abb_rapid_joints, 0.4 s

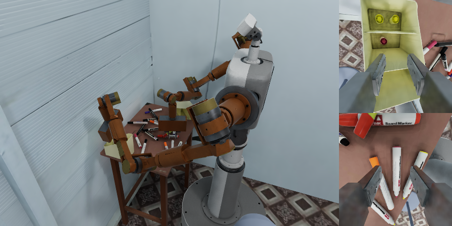R joints 150 -107 -133 -75 35 120 142, 308 -4 73, 5 -13 -99, -94 -34 0, 32. L joints 36 92 -69 -72 -42 104 -50, 563 182 132, 1 -28 -96, 5 -96 28, 24. Camera -75 994 971, 31 -77 -56, -93 -37 0
T_ROB_R: MoveAbsJ [150.0,-106.9,-132.6,-74.7,34.9,120.3,141.8], vmax, fine, tool0;
T_ROB_R: g_MoveTo 32.2;
T_ROB_L: MoveAbsJ [35.6,92.4,-68.6,-72.4,-41.6,103.5,-50.5], vmax, fine, tool0;
T_ROB_L: g_MoveTo 24.1;

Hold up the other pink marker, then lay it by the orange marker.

T_ROB_R: MoveAbsJ [150.6,-106.8,-132.0,-74.1,35.3,120.0,140.9], vmax, fine, tool0;
T_ROB_R: g_MoveTo 32.3;
T_ROB_L: MoveAbsJ [35.8,92.3,-68.9,-72.8,-41.8,103.4,-50.4], vmax, fine, tool0;
T_ROB_L: g_MoveTo 22.2;
